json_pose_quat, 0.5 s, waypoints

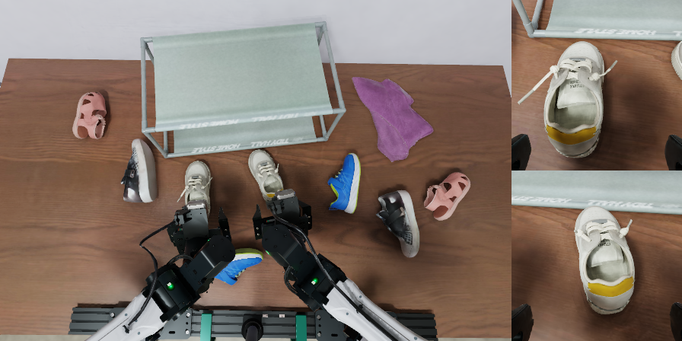R 280 -50 111, 78 21 -59, 24 -97 -3, 88. L 255 127 112, 80 7 -60, 12 -99 5, 87. Camera 150 6 848, 28 -1 -96, 2 -100 1
{"right": {"position": [0.280, -0.050, 0.111], "rotation": [0.065, -0.885, -0.100, -0.450], "gripper": 0.088}, "left": {"position": [0.255, 0.127, 0.112], "rotation": [0.006, -0.892, -0.062, -0.449], "gripper": 0.087}}

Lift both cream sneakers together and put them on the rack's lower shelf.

{"right": {"position": [0.278, -0.051, 0.100], "rotation": [0.050, -0.886, -0.110, -0.448], "gripper": 0.089}, "left": {"position": [0.252, 0.139, 0.098], "rotation": [0.035, -0.892, -0.056, -0.447], "gripper": 0.088}}
